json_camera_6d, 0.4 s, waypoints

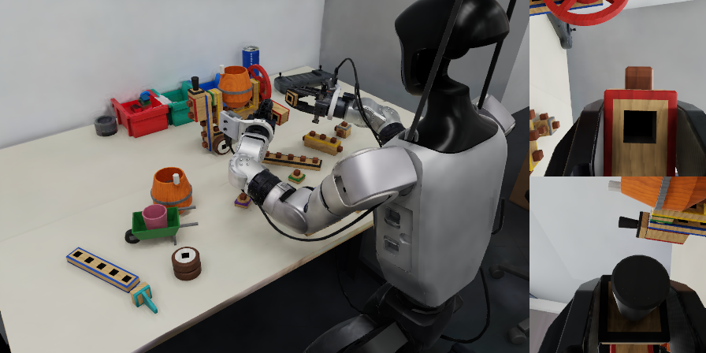R 64 -193 1058, -95 -27 16, -9 73 67, 31. L 5 -155 1014, 18 -64 74, 11 -74 -67, 31. Camera 625, 0 -82 -57
{"right": {"position": [0.064, -0.193, 1.058], "rotation": [0.302, -0.625, 0.720, -0.091, 0.733, 0.674], "gripper": 0.031}, "left": {"position": [0.005, -0.155, 1.014], "rotation": [-0.977, -0.204, 0.065, 0.109, -0.737, -0.667], "gripper": 0.031}}

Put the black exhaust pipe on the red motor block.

{"right": {"position": [0.065, -0.193, 1.059], "rotation": [0.277, -0.630, 0.725, -0.098, 0.732, 0.674], "gripper": 0.000}, "left": {"position": [0.002, -0.157, 1.012], "rotation": [-0.972, -0.226, 0.063, 0.132, -0.748, -0.650], "gripper": 0.000}}
